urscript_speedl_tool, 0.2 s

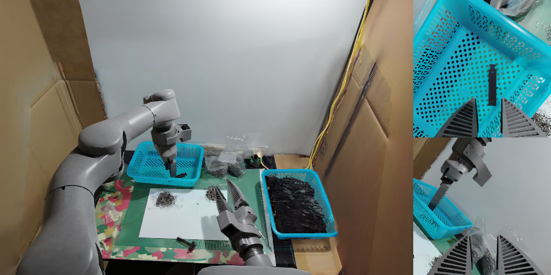R 58 738 618, -26 3 96, 74 -64 22, 40. L -140 821 767, 0 100 9, 50 8 -86, 38. Camera 878, 0 65 76, 100 0 0

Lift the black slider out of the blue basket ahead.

speedl(in_tool([0.000, 0.000, 0.000, 0.00, 0.00, 0.00]), a=5) # right
rq_move(171) # right
speedl(in_tool([-0.002, 0.002, 0.025, 0.00, 0.00, 0.00]), a=5) # left
rq_move(175) # left
